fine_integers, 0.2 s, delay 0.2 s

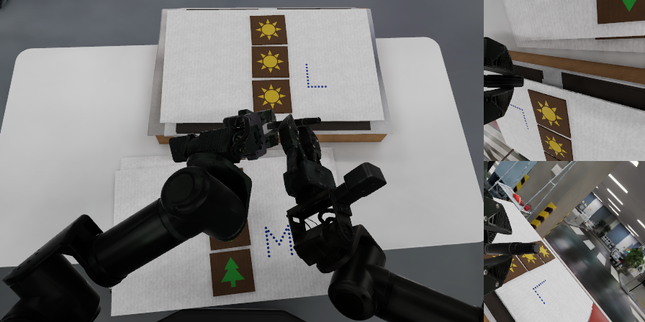R 508 -123 203, 97 12 -21, -5 -76 -65, 28. L 523 -87 153, 52 -45 -72, 85 20 48, 16. Camera 168 -16 867, 36 0 -93, 1 -100 1
50799,-12284,20290,-20122,6254,-15580,2795,52273,-8669,15327,16168,17482,264,1594

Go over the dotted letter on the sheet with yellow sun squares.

51225,-11956,18937,-19343,4894,-16524,2762,52828,-8491,15701,17592,17231,-416,0
